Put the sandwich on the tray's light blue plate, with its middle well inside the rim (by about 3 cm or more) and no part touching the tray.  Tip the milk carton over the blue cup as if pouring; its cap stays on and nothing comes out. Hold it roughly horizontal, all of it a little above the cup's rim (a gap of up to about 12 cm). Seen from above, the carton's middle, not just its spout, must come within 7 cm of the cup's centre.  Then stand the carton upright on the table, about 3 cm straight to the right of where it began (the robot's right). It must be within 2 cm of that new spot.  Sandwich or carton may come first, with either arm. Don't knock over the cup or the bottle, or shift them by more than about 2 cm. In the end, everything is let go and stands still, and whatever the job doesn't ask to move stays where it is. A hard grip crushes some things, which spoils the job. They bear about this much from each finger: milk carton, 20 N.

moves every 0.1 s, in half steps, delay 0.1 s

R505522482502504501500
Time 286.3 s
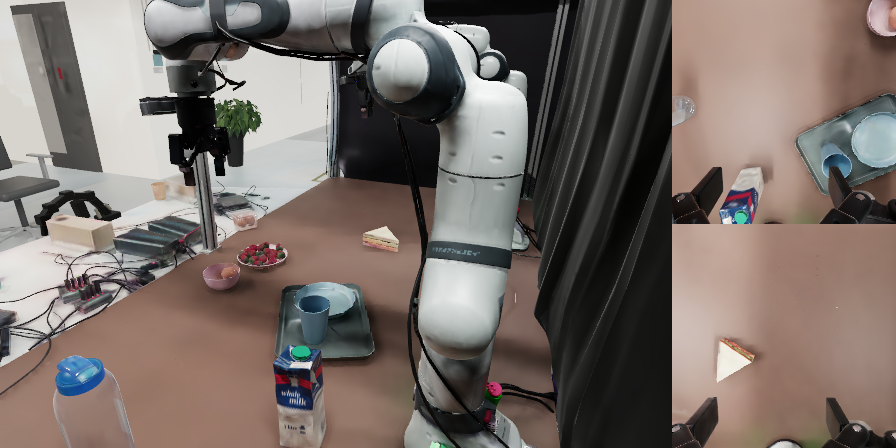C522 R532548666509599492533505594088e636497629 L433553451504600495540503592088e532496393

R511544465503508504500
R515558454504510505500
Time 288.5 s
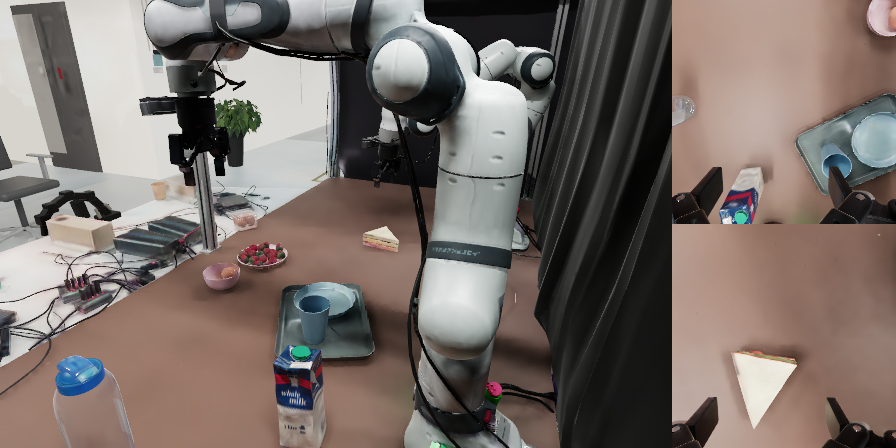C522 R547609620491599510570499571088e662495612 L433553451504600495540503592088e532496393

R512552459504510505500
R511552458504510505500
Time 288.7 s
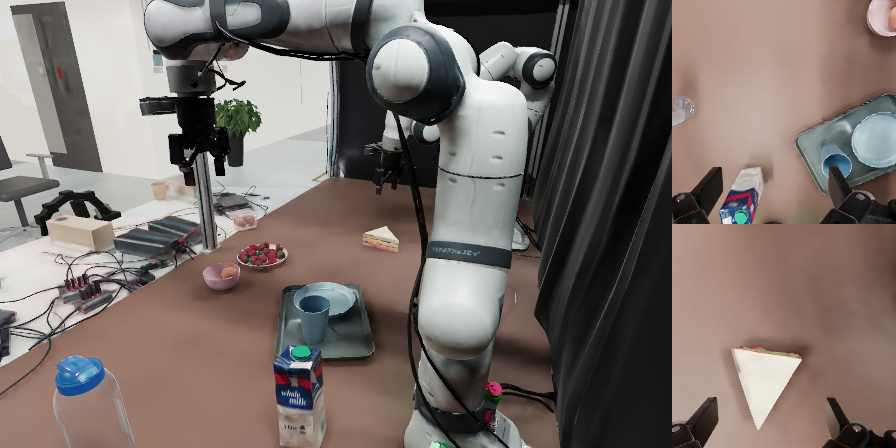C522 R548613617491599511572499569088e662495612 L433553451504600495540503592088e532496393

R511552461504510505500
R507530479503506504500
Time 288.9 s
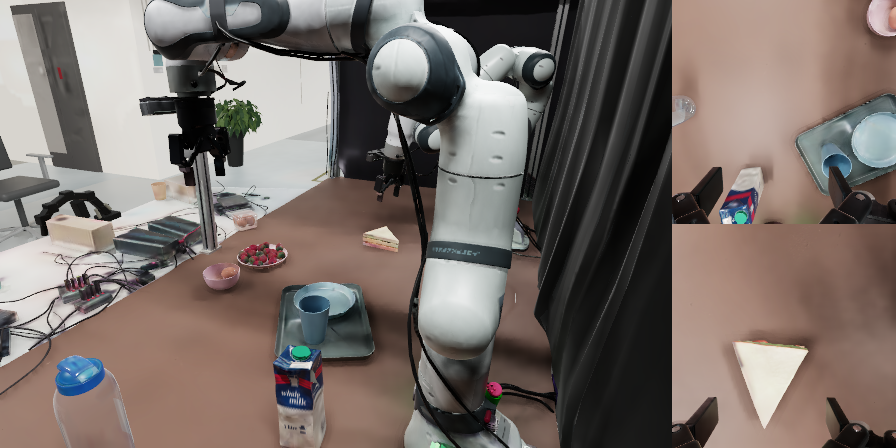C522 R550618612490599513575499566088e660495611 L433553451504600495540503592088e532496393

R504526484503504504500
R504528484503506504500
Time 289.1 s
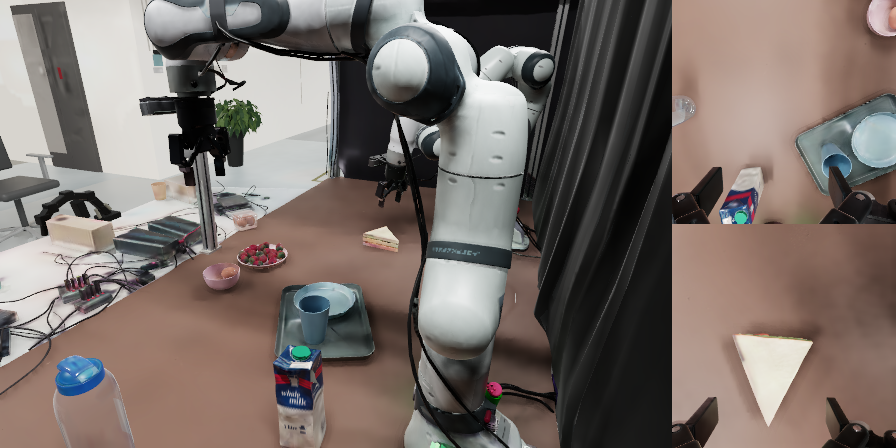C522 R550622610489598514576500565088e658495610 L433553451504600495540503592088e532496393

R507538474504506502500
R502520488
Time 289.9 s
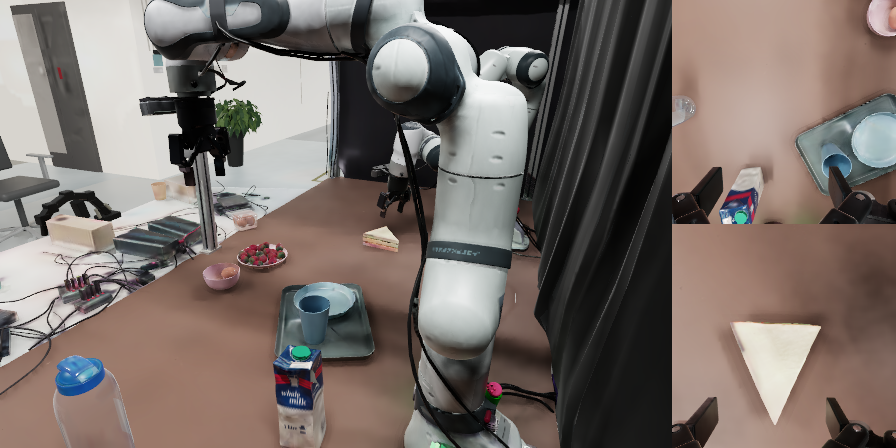C522 R552630605488598516579500562088e653495610 L433553451504600495540503592088e532496393

R500514496502502501500
R500514496
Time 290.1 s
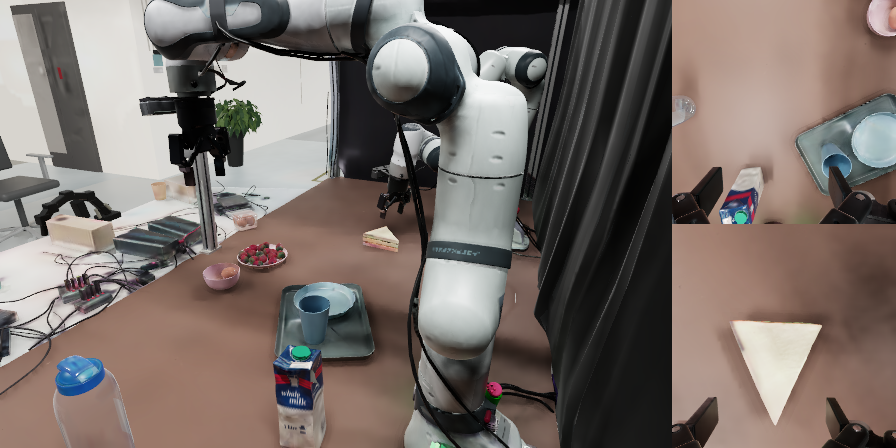C522 R552631604488598516579500562088e652495611 L433553451504600495540503592088e532496393

R499508497
hold
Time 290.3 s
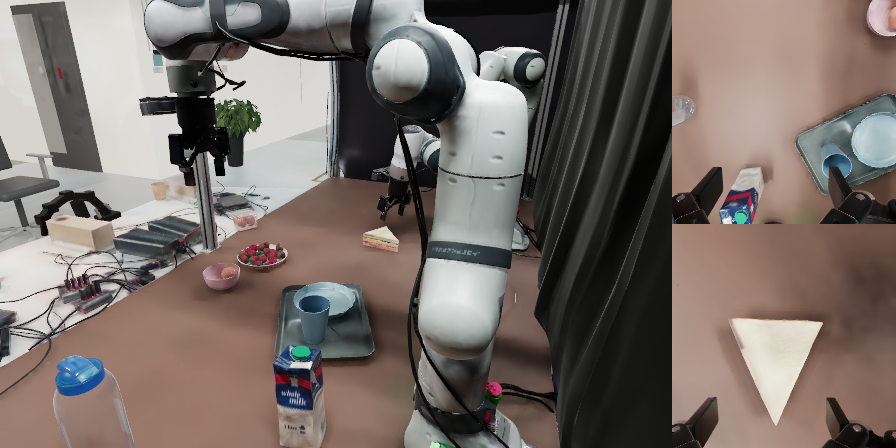C522 R552633604488598517579500561088e651495611 L433553451504600495540503592088e532496393

hold
hold
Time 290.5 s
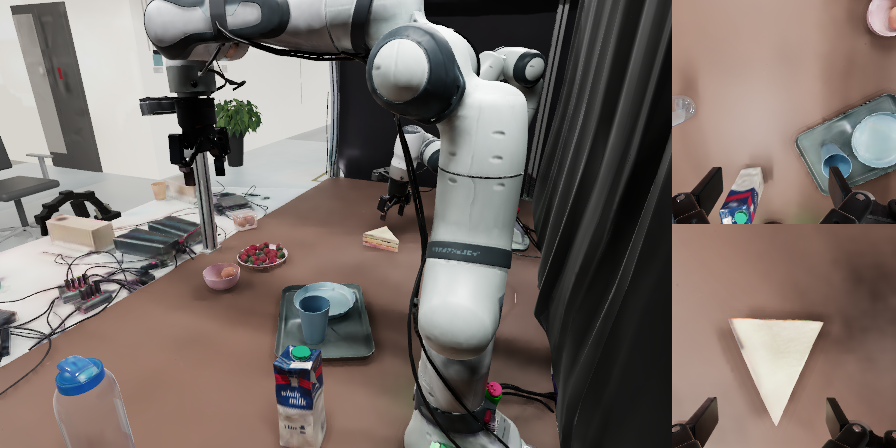C522 R552633604488598517579500561088e650495611 L433553451504600495540503592088e532496393

R495528504
R492556507
R490574511
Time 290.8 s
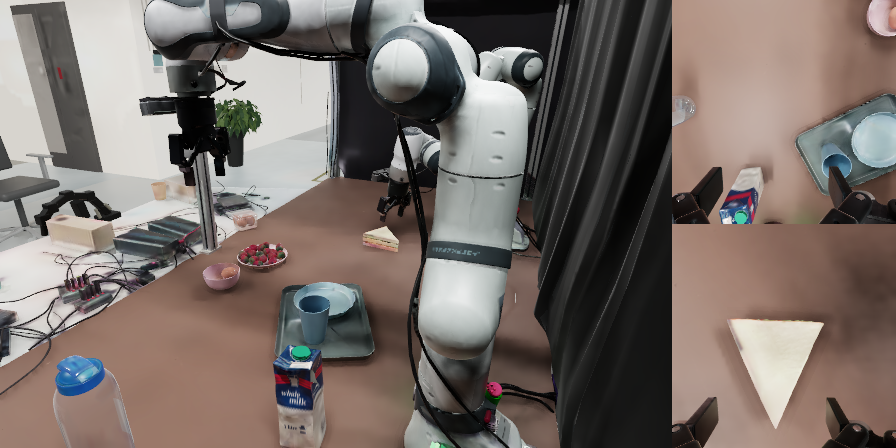C522 R552638604488598517579499561088e644496613 L433553451504600495540503592088e532496393

R487568511
R486562510
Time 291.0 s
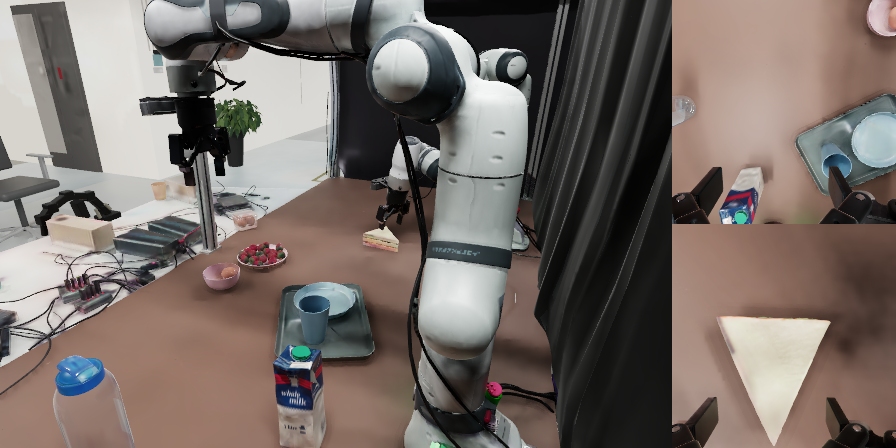C522 R551646606488598516579500561088e635497618 L433553451504600495540503592088e532496393

R487564507
R487564511
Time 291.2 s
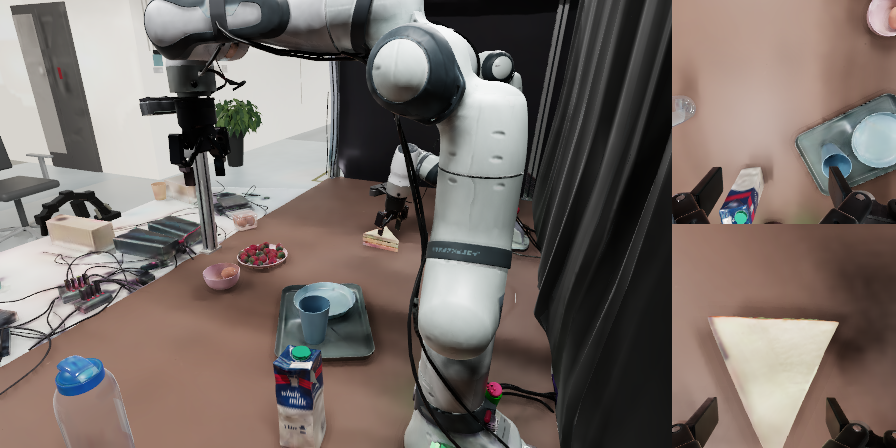C522 R550652607488598516579499561088e626500624 L433553451504600495540503592088e532496393

R487562511
R493534505499500502460
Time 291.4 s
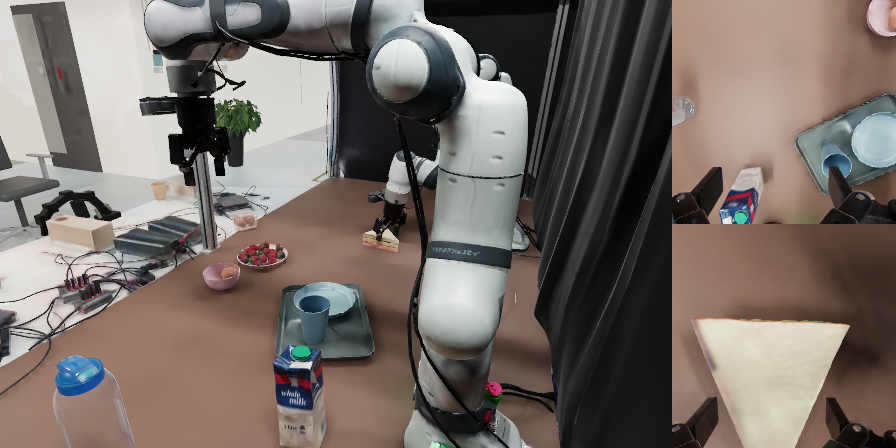C522 R549659608488598516579500561088e619503628 L433553451504600495540503592088e532496393

R495510502499500502460
R499492502502500501460
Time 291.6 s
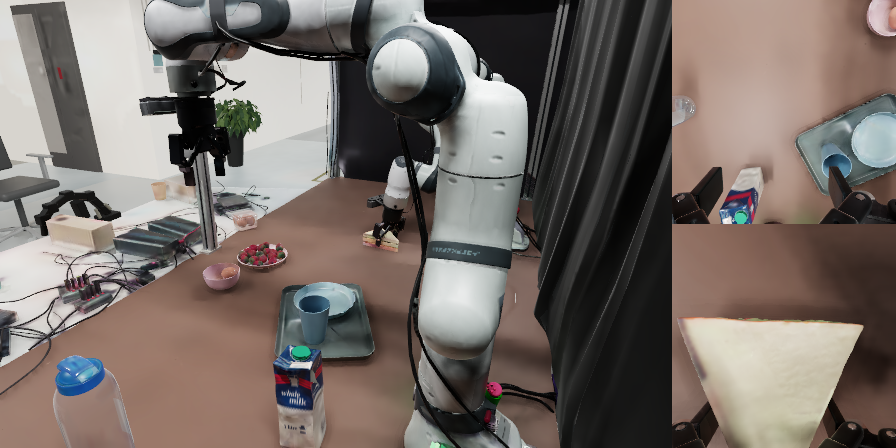C522 R548661608488598516579500561079e616505630 L433553451504600495540503592088e532496393

R503496499502500501471
R503500499500500500478
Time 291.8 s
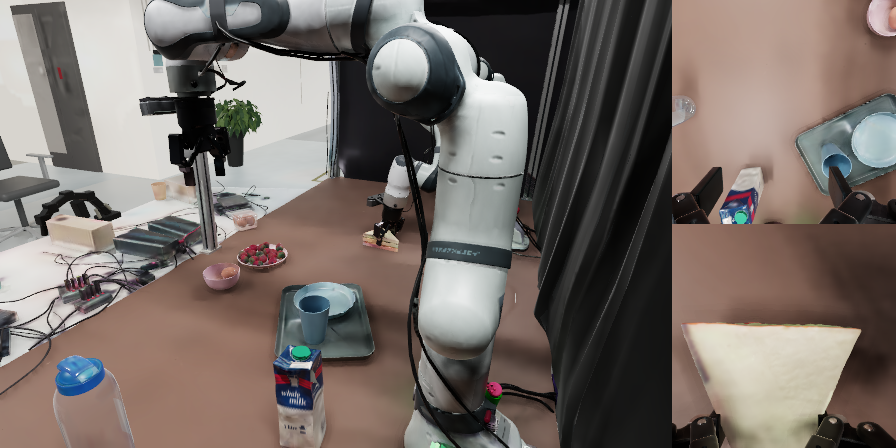C522 R548660608487598516579500561066e617504629 L433553451504600495540503592088e532496393

R502500501500500500478
R502500501500500500478
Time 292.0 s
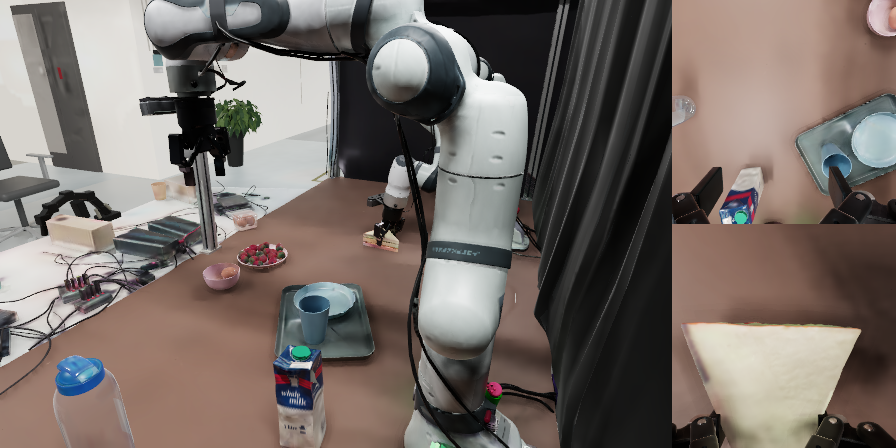C522 R548660608487598516579501561066e617504629 L433553451504600495540503592088e532496393

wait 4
R500460500
R500422500
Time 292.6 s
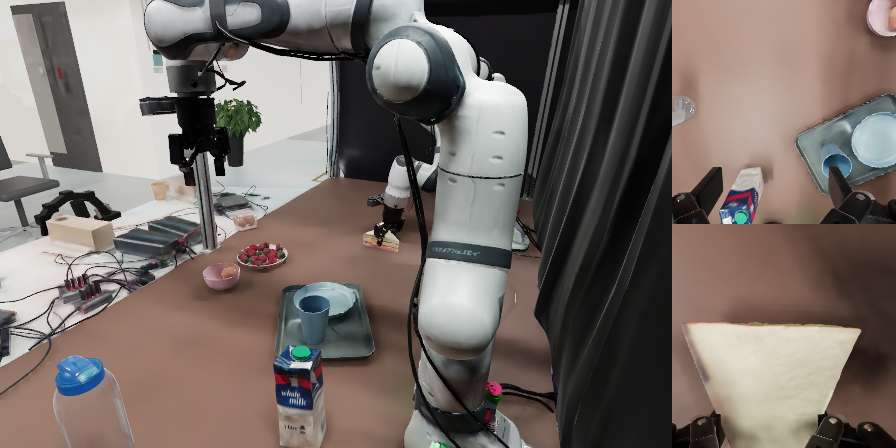C522 R548659608487598516579501561066e619503628 L433553451504600495540503592088e532496393

R502394501
R510402498
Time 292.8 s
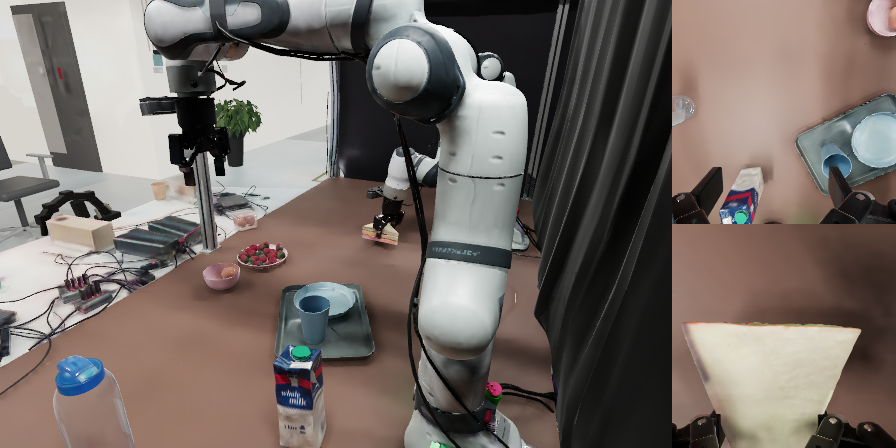C522 R548647608486598516579501561066e631498621 L433553451504600495540503592088e532496393

R505446498
R503486499
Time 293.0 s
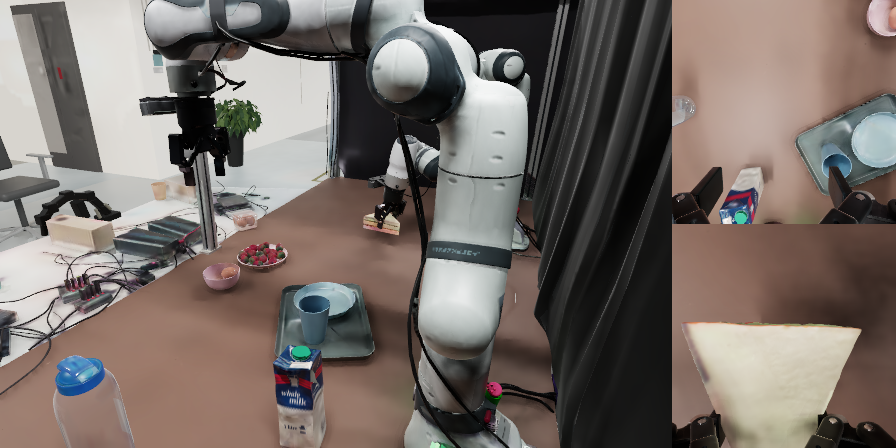C522 R549639608486598517579501561066e640496616 L433553451504600495540503592088e532496393

R500512500
R495506502
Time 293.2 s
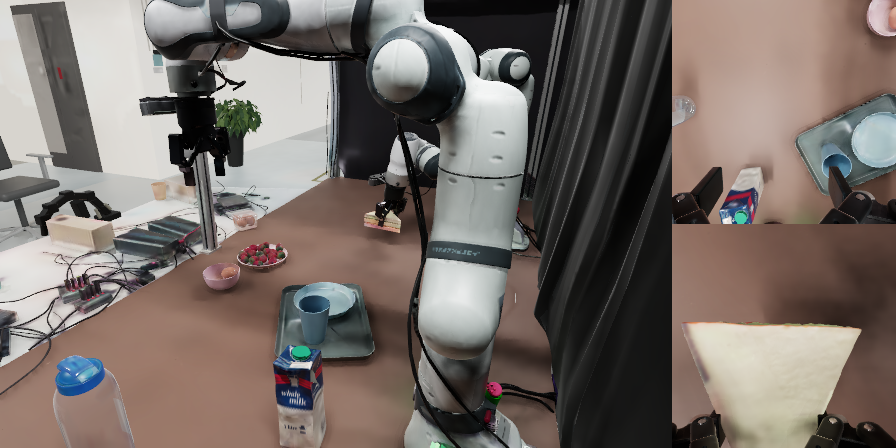C522 R549640608487598516579500561066e641496615 L433553451504600495540503592088e532496393

R496498500
hold
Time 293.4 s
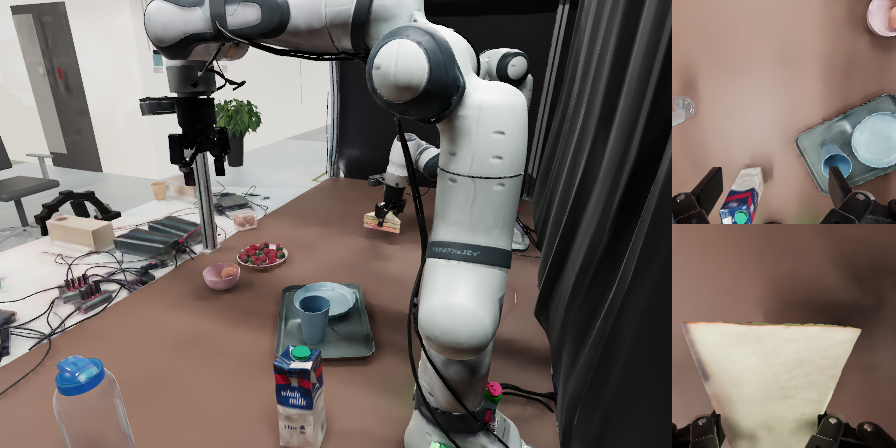C522 R549640608487598516579501561066e640496615 L433553451504600495540503592088e532496393

hold
hold
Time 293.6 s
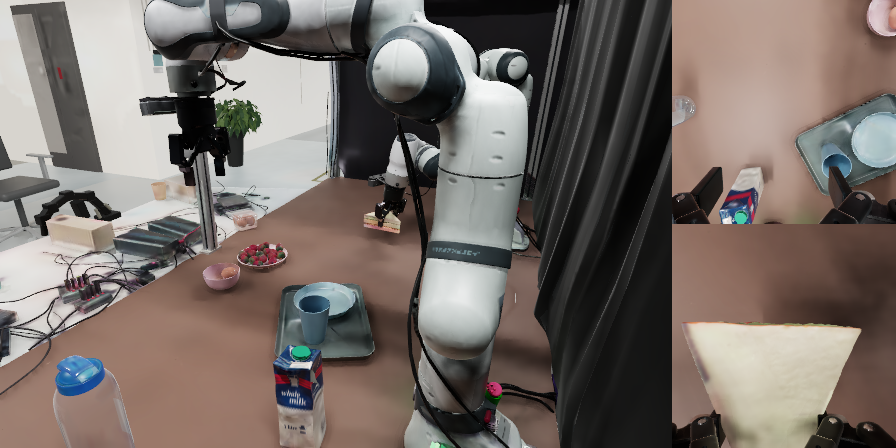C522 R549640608487598516579501561065e640496615 L433553451504600495540503592088e532496393

hold
R489484478500492500490
R477470458500486500490
R471468442501484498490
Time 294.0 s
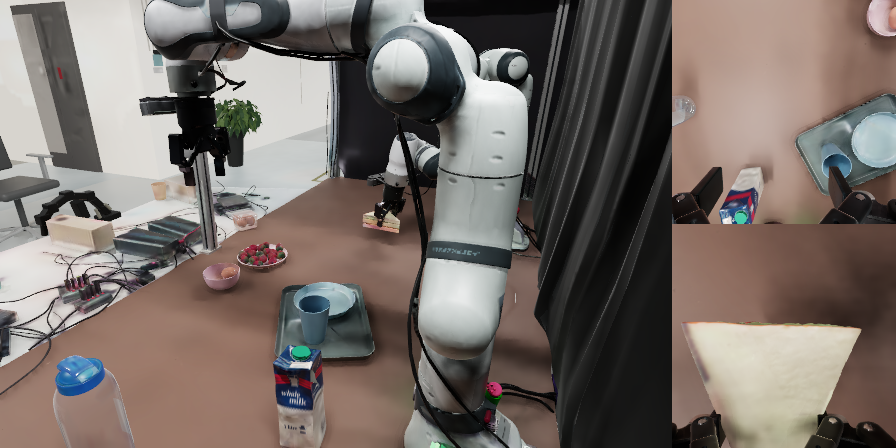C522 R546637604485598515576501565065e641496614 L433553451504600495540503592088e532496393

R472480441501482498490
R470490441498482499490
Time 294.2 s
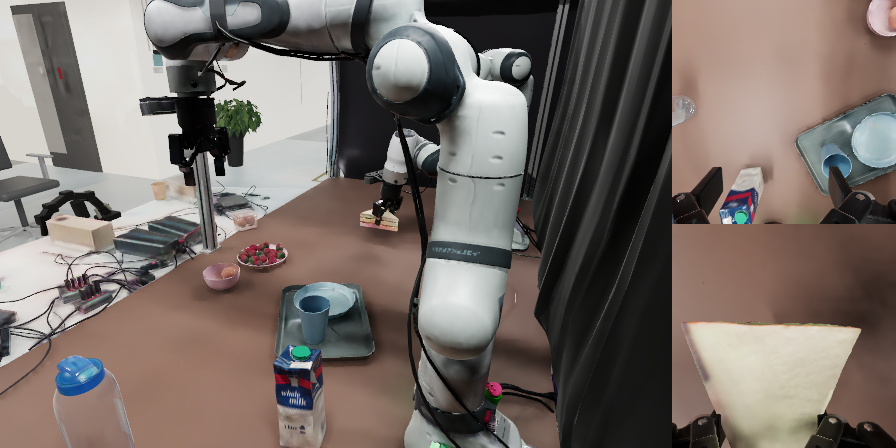C522 R544635599485598515572500569065e640496614 L433553451504600495540503592088e532496393

R467492442498482499490
R467492442501480498490
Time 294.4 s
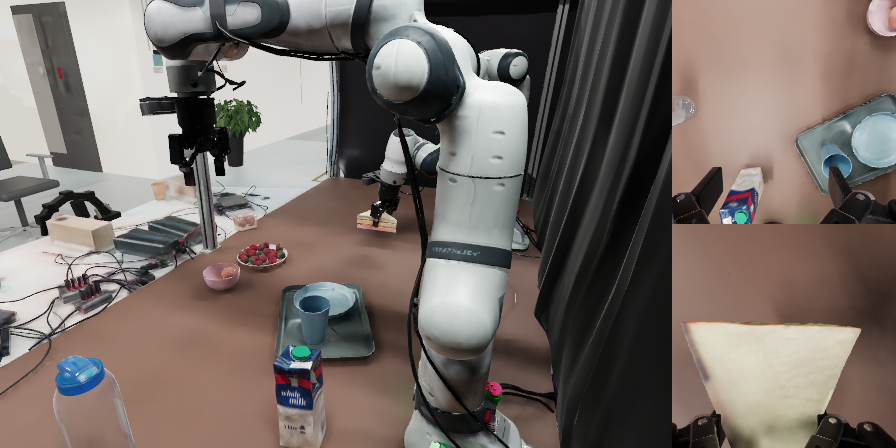C522 R541634593484598514567501574065e638497615 L433553451504600495540503592088e532496393

R467492438501480498490
R466494440500480500490
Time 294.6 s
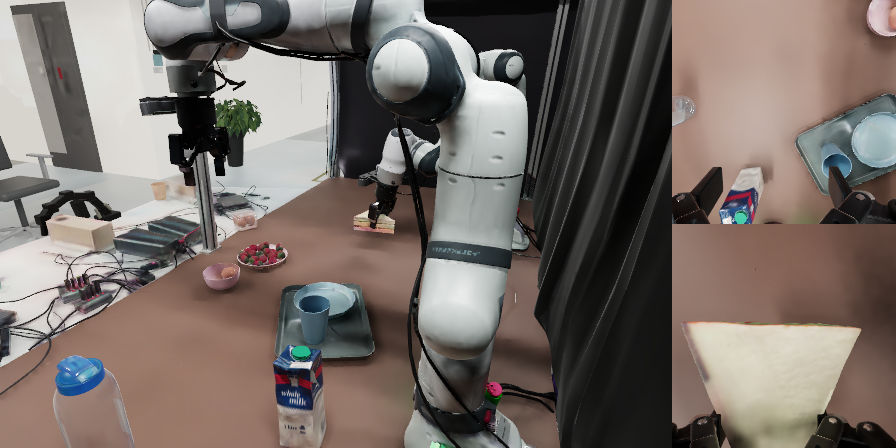C522 R537633587483598513561500579065e634497616 L433553451504600495540503592088e532496393

R467494442500480500490
R468496440500480500490
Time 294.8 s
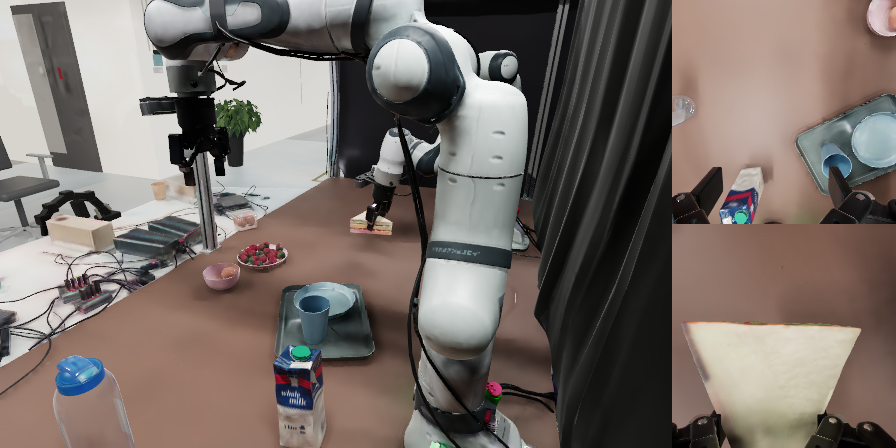C522 R533632579482598511553500585065e629499618 L433553451504600495540503592088e532496393

R466494440498480499490
R466496440500478500490
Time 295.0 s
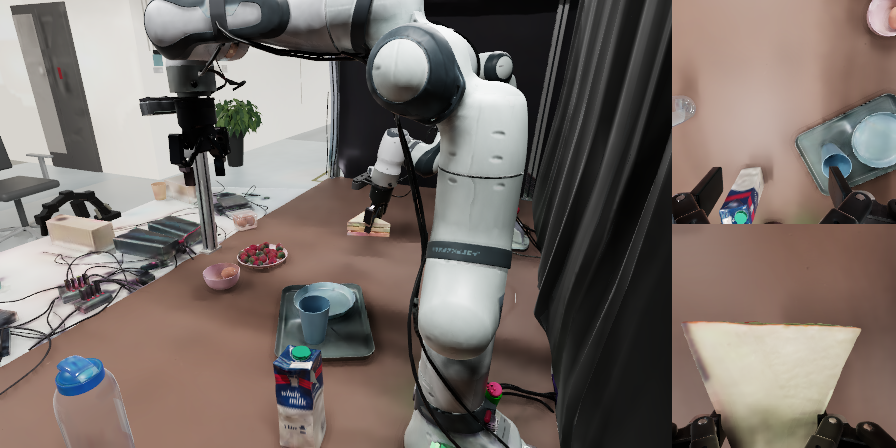C522 R529631572481598509547501588065e624500619 L433553451504600495540503592088e532496393

R467496442501478498490
R468498440501480498490
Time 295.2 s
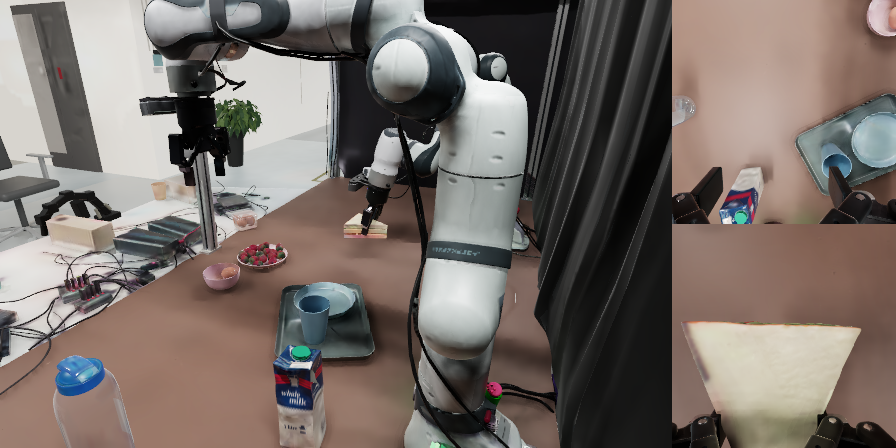C522 R527630568480598508541501591065e621502619 L433553451504600495540503592088e532496393

R465498441501478498490
R466502440500478500490
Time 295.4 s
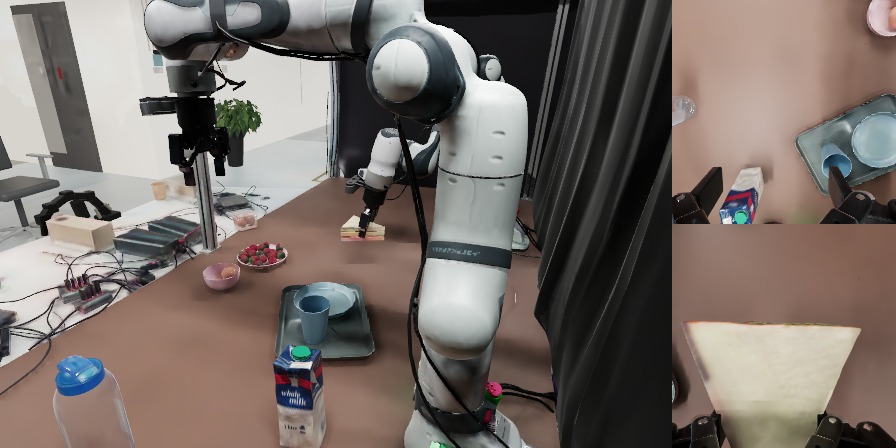C522 R523630561480598507534500594065e616504619 L433553451504600495540503592088e532496393

R467502438500478500490
R465502441500478500490
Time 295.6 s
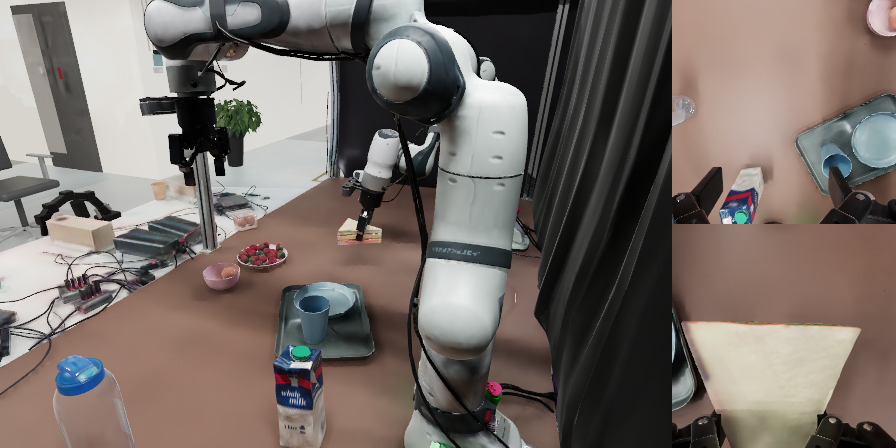C522 R520630555479598505526500597065e612507619 L433553451504600495540503592088e532496393

R465502441501480498490
R466506440501478498490
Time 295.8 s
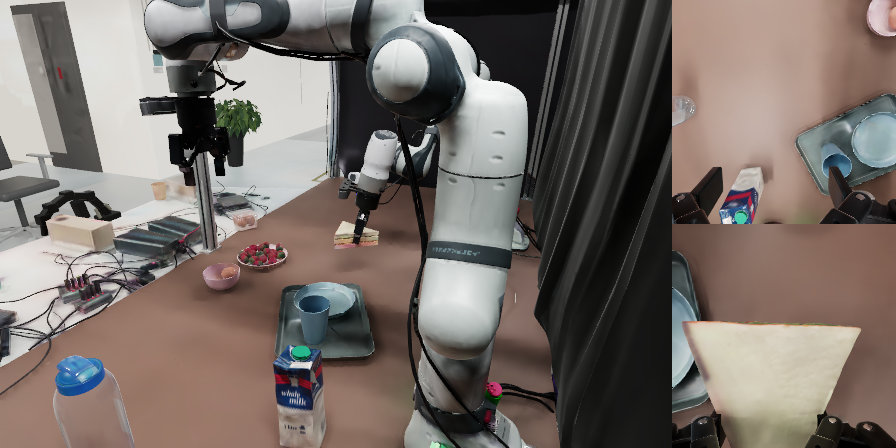C522 R516630547479598503516500599065e606511618 L433553451504600495540503592088e532496393

R465508437500478500490
R466510440500480500490
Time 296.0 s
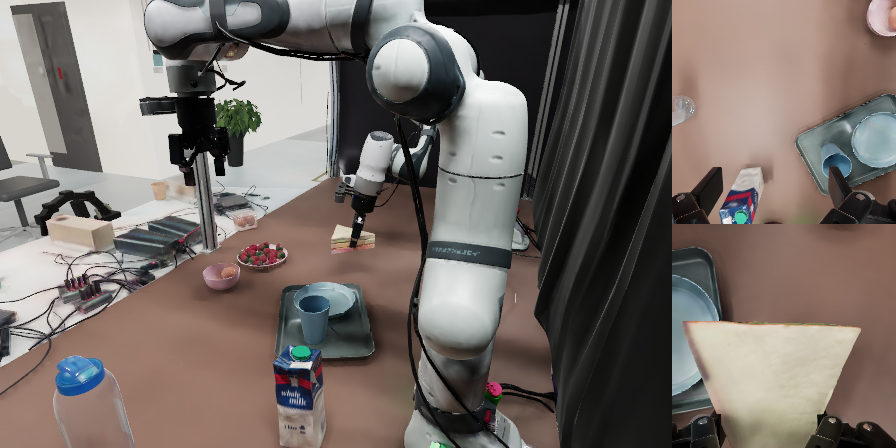C522 R513630542479598502510500600065e603514617 L433553451504600495540503592088e532496393

R465510441501480498490
R466512440501480498490
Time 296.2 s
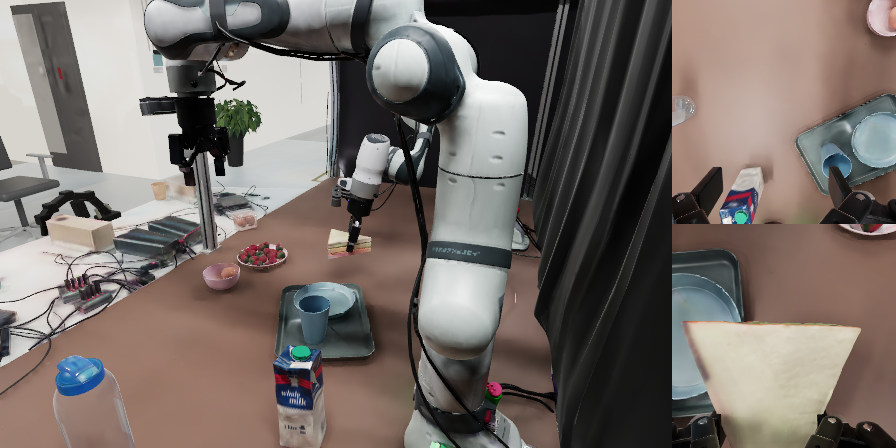C522 R509631534479598500500500600065e598519614 L433553451504600495540503592088e532496393

R466514440500480500490
R468520440500480500490
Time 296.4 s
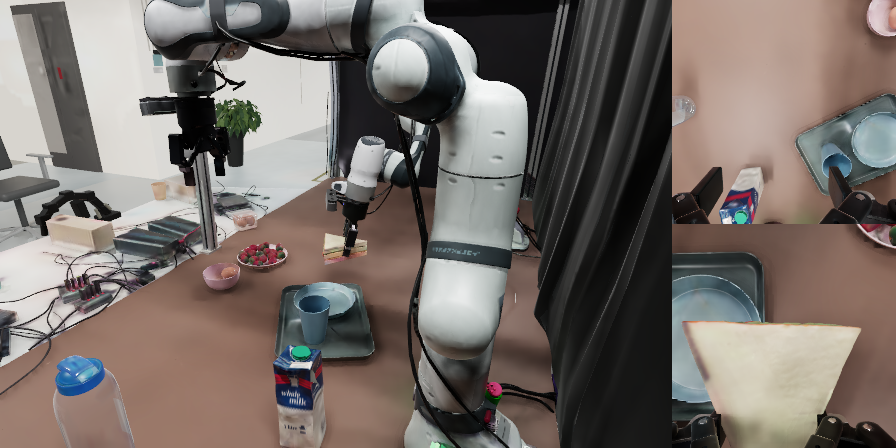C522 R505632528479598498493501600065e594524611 L433553451504600495540503592088e532496393

R468522440500480500490
R468528440502480501490
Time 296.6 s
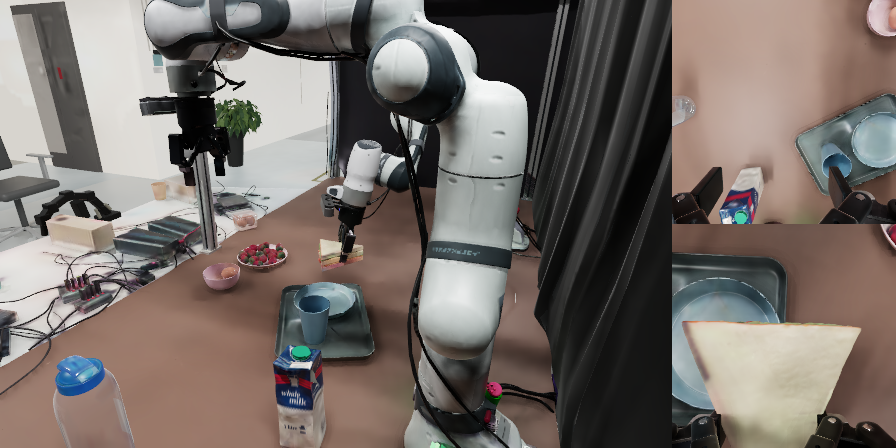C522 R503634523479598497487501599065e591527609 L433553451504600495540503592088e532496393

R470530441502482501490
R472536445501482498490
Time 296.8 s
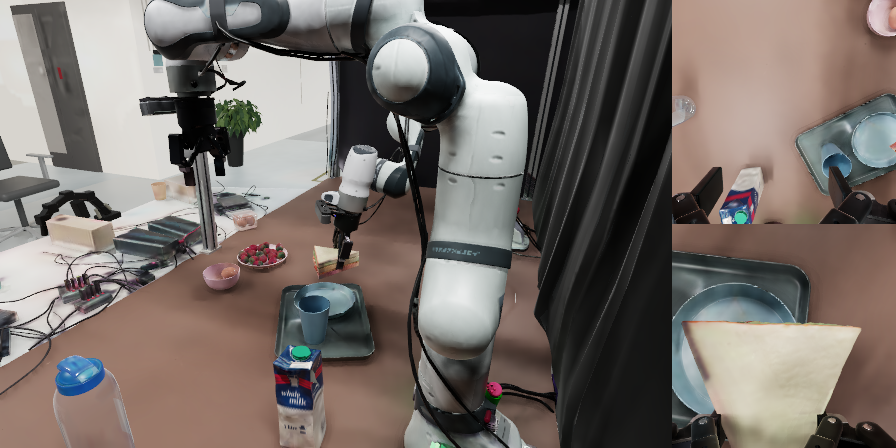C522 R500637517479598495480500598065e588533606 L433553451504600495540503592088e532496393

R472538449501482498490
R482526470500490500490
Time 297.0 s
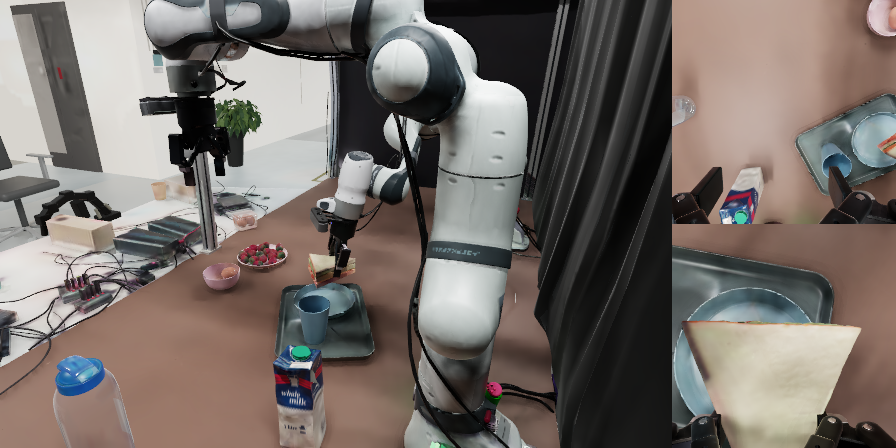C522 R497640512480598494474500596065e586539602 L433553451504600495540503592088e532496393

R488526476
R491528479
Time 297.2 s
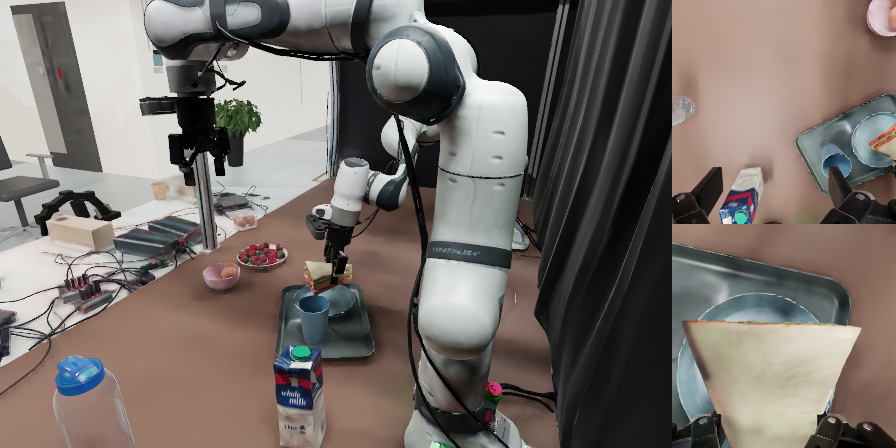C522 R495643509480598494471500596065e584544599 L433553451504600495540503592088e532496393

R489538474500498500490
R494526481
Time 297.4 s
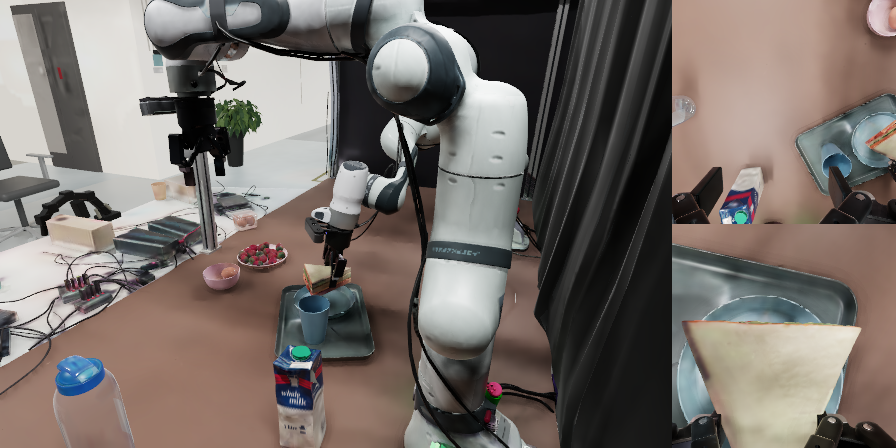C522 R494648506480598494471500596065e584547597 L433553451504600495540503592088e532496393

R496516491
R497516496
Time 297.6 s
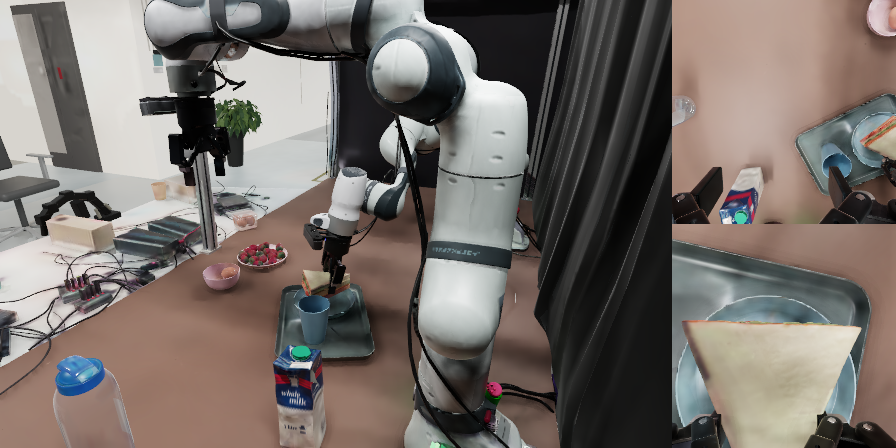C522 R493649505480598493471501596065e583550595 L433553451504600495540503592088e532496393

R498524495
R498520490
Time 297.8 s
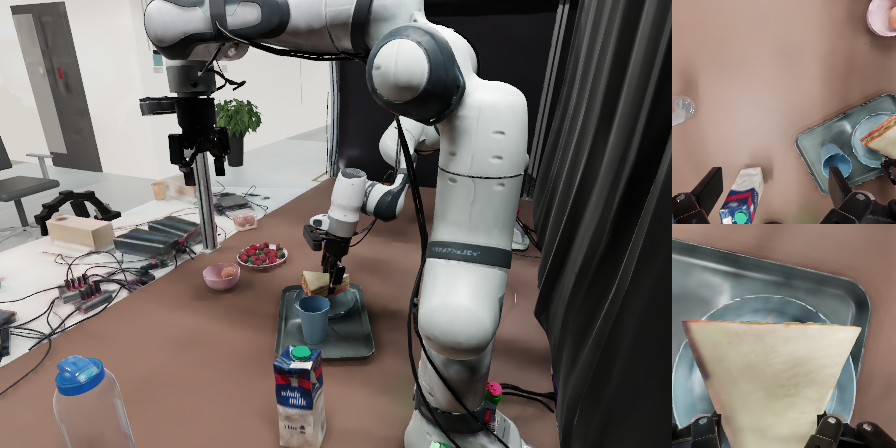C522 R493651505480598494471500596065e583551595 L433553451504600495540503592088e532496393

R499514493
R499516493
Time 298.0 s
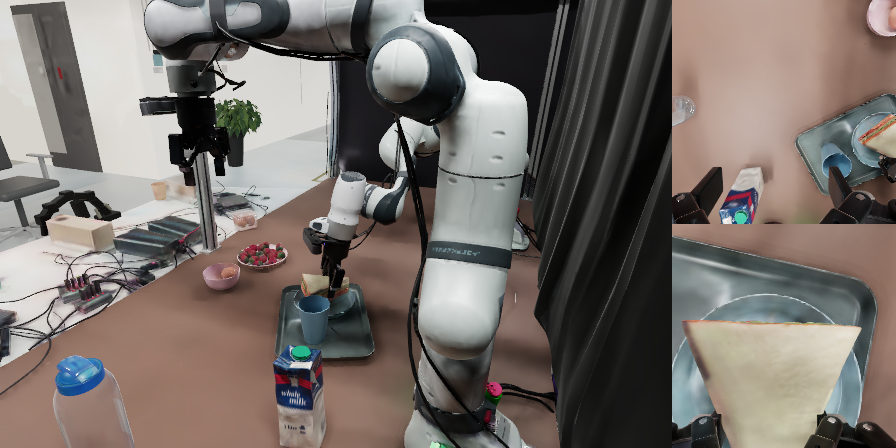C522 R493652505480598494471500596065e583552594 L433553451504600495540503592088e532496393

R499518493
R499518493
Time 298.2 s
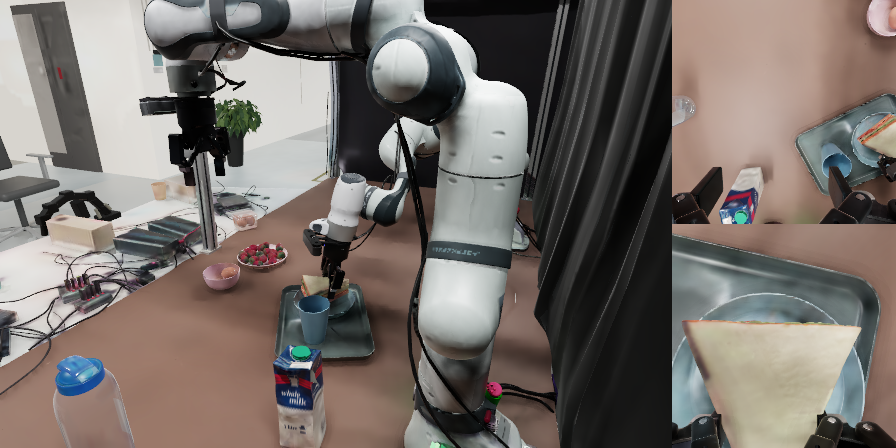C522 R493654504480598494471500596065e583553594 L433553451504600495540503592088e532496393

R499510497
R498504499
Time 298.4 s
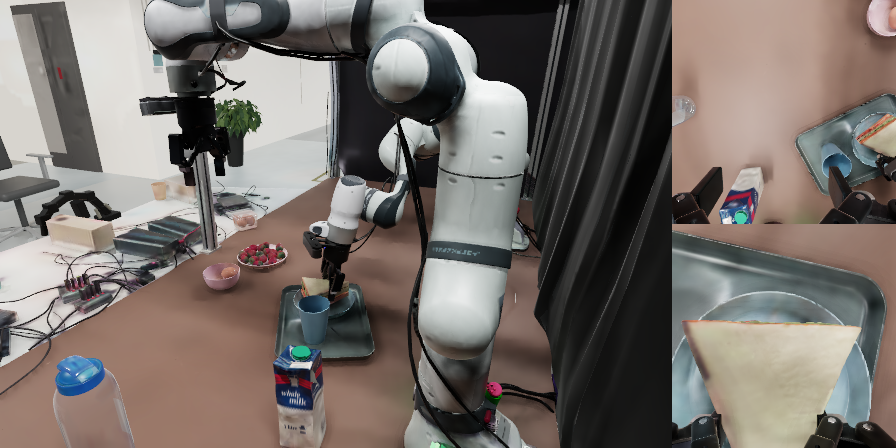C522 R493655504480598494471500596065e583553593 L433553451504600495540503592088e532496393

hold
R502504496
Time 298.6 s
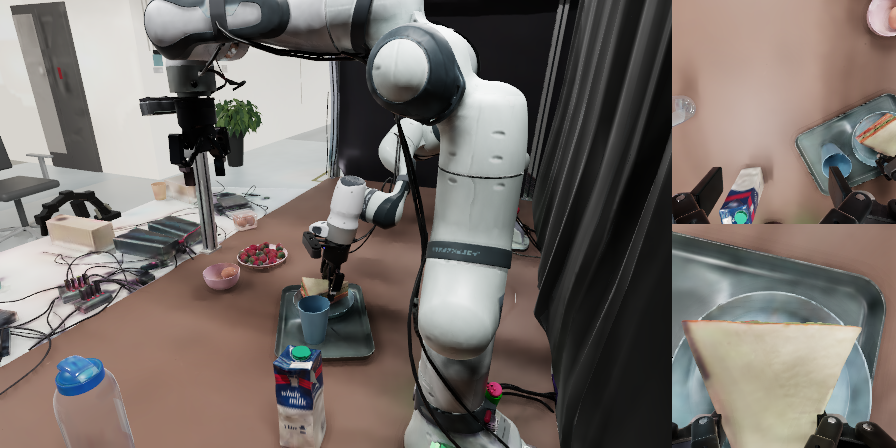C522 R493655504480598494471500596065e583554593 L433553451504600495540503592088e532496393

R502504496
R501504498
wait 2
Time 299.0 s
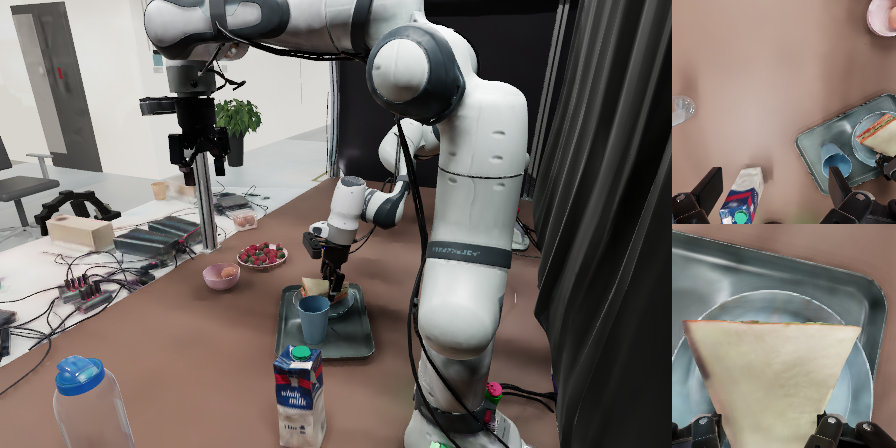C522 R493655504480598494470500596064e583554593 L433553451504600495540503592088e532496393

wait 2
R501500498500500500524 L509516478503494495500
R501500498500500500524 L519532456506488489500
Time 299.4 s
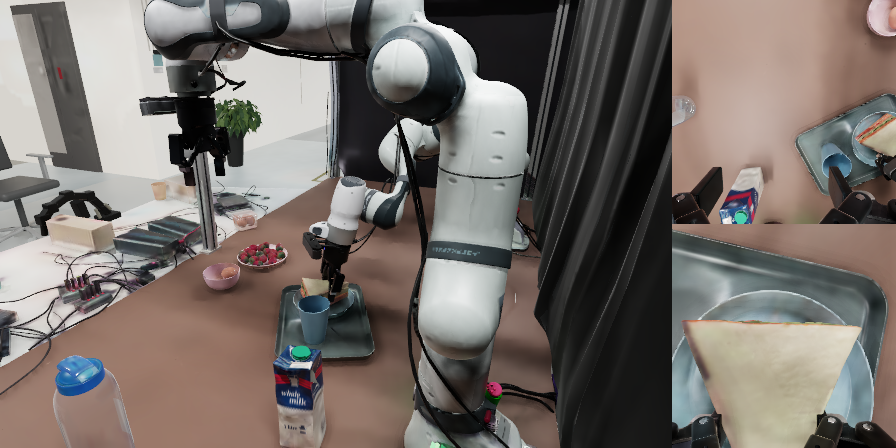C522 R493655504480598494470500595064e583554593 L433554450504600495539503592088e532496393

R500498500500500500523 L524542440509484487500
R500498500500500500514 L523538447508486489500
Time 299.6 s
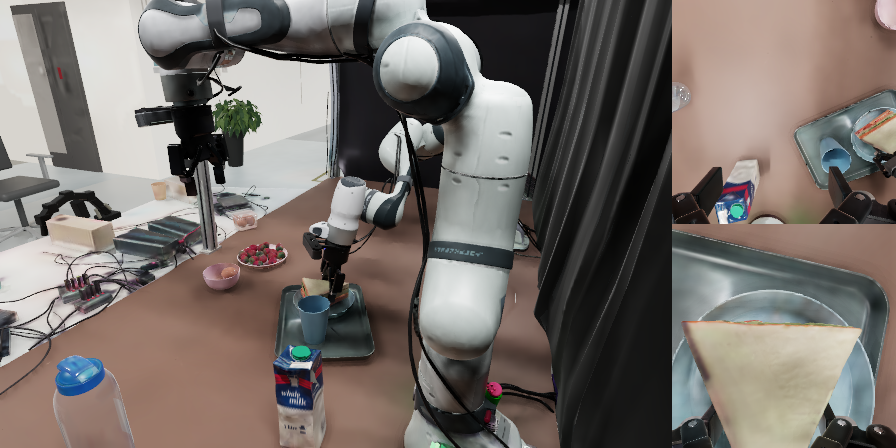C522 R493655504480598493470500595079e583554593 L435558444509600497534499594088e534496391

L524536449509486487500
L521536450509484487500
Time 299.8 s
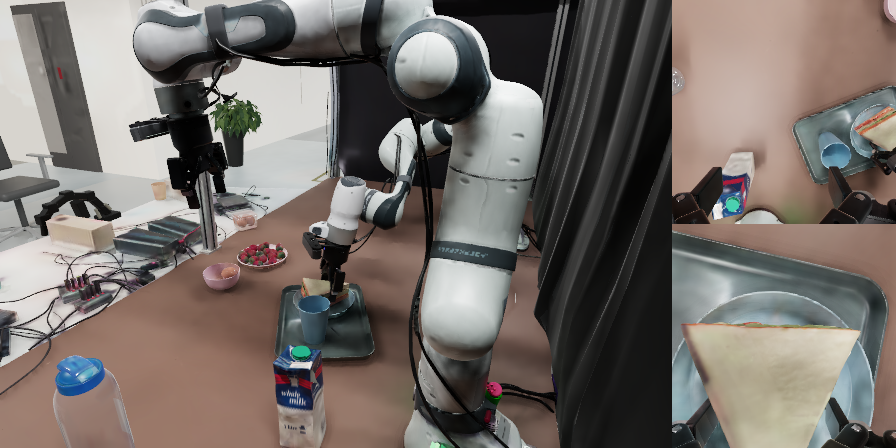C522 R493655504480598493470500595088e583554593 L438563437515599502527494596088e537495388

R508470502 L518532453509484487500
R513440505 L517528459508486489500
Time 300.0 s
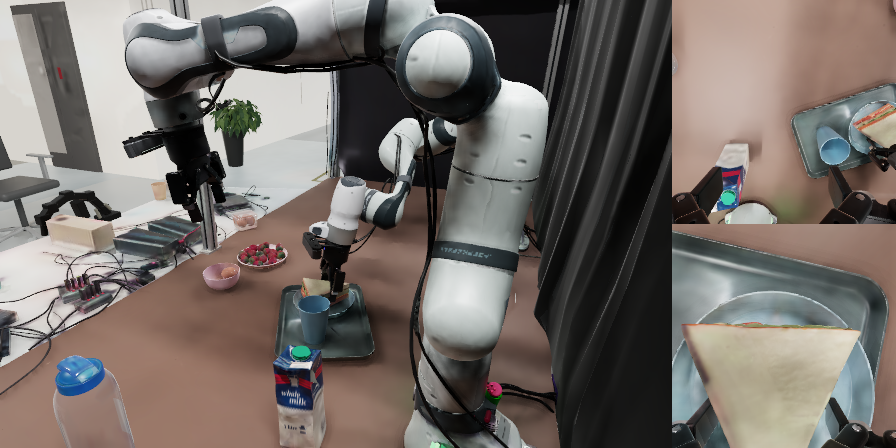C522 R493654504480598493470500595088e583553593 L439565433519598505522491597088e537495387

R516430508 L514522469507490490500
R519436516 L515524463507488490500
